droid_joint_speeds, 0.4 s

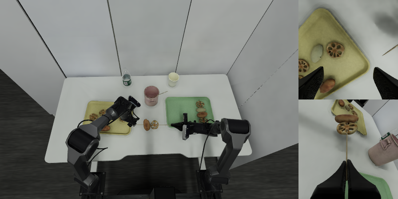R joints -5 115 -32 -81 -64 -27, 294 -135 66, 31 86 -40, 81 -2 59, 1. L joints -31 104 -73 9 58 10, 323 142 103, 13 5 -99, -70 -70 -12, 86. Camera -96 30 1034, 50 -2 -86, -2 -100 2

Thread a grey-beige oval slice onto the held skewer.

[0.00, 0.00, 0.00, 0.00, 0.00, 0.00, 1.00, 0.27, 0.16, -0.15, -0.06, 0.02, -0.41, 0.12]
